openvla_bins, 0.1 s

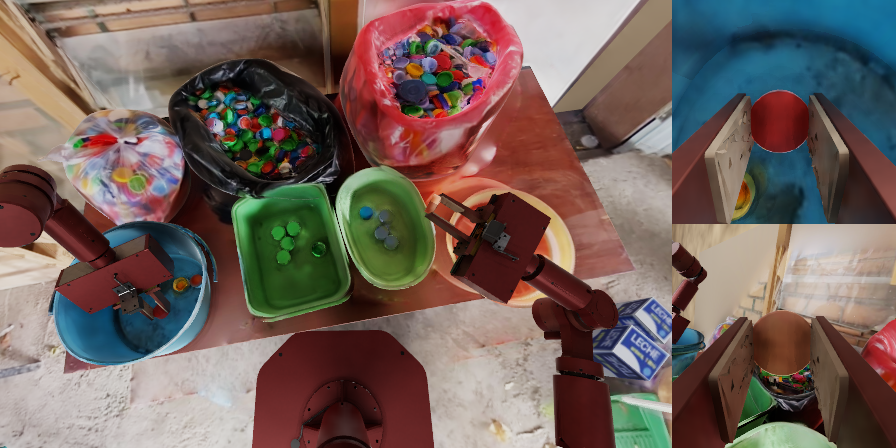R 153 -21 466, -85 -53 -5, 52 -85 12, 23. L -332 156 594, 22 71 66, -90 41 -14, 23. Base. Head 0 68. Camera 669, -1 -36 -93

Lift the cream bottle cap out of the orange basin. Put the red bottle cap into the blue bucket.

128 128 128 128 128 128 31 129 133 134 127 128 128 24 128 128 128 128 128
